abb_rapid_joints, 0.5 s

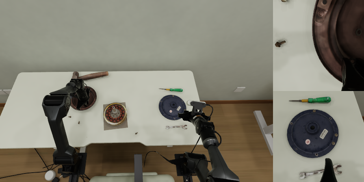R joints -7 56 -23 4 21 -5, 245 -332 212, 62 -5 -78, -9 -100 -1, 57. L joints 2 123 -77 2 53 -77, 364 318 54, -13 1 -99, 96 -24 -13, 10. Camera -100 -20 1048, 50 -1 -87, 1 -100 1
T_ROB_R: MoveAbsJ [-6.7,56.2,-22.6,4.3,21.0,-4.6], vmax, fine, tool0;
T_ROB_R: g_MoveTo 57.3;
T_ROB_L: MoveAbsJ [1.9,122.7,-76.8,1.6,53.4,-76.8], vmax, fine, tool0;
T_ROB_L: g_MoveTo 9.9;

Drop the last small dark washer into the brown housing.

T_ROB_R: g_MoveTo 57.7;
T_ROB_L: MoveAbsJ [2.0,125.5,-77.4,1.5,44.6,-76.7], vmax, fine, tool0;
T_ROB_L: g_MoveTo 4.8;
